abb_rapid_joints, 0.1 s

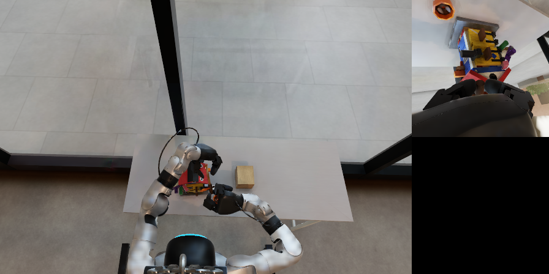R joints -30 -68 40 -13 -82 -18 -56, 264 -66 188, 60 51 -62, -48 85 23, 13, tips -19 79 126, -19 96 121, -51 43 53. L joints -88 12 -40 52 7 0 -62, 316 -47 249, -66 -10 -75, 42 -87 -26, 28, tips 20 63 126, 16 94 125, 47 33 51. Camera 31 -30 1110, 45 -1 -89, 0 -100 2
T_ROB_R: MoveAbsJ [-29.8,-68.1,40.3,-13.2,-81.5,-17.6,-56.2], vmax, fine, tool0;
T_ROB_R: g_MoveTo 12.9;
T_ROB_R: Set_thumb [-19.4,78.9,126.5];
T_ROB_R: Set_index [-19.0,96.5,121.1];
T_ROB_R: Set_middle [-50.7,42.7,53.3];
T_ROB_L: MoveAbsJ [-88.0,12.1,-39.9,52.5,7.4,-0.3,-62.0], vmax, fine, tool0;
T_ROB_L: g_MoveTo 28.5;
T_ROB_L: Set_thumb [19.7,63.1,126.3];
T_ROB_L: Set_index [16.2,94.5,124.8];
T_ROB_L: Set_middle [47.2,33.2,50.8];

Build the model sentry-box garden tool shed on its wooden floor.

T_ROB_R: MoveAbsJ [-29.6,-68.4,40.1,-13.2,-81.2,-17.6,-56.1], vmax, fine, tool0;
T_ROB_R: g_MoveTo 0.0;
T_ROB_R: Set_index [-19.0,96.7,121.2];
T_ROB_R: Set_middle [-50.7,42.7,53.2];
T_ROB_L: MoveAbsJ [-89.6,9.9,-40.1,58.7,7.8,-4.1,-60.7], vmax, fine, tool0;
T_ROB_L: g_MoveTo 25.4;
T_ROB_L: Set_thumb [19.7,63.0,126.4];
T_ROB_L: Set_index [16.4,95.2,125.0];
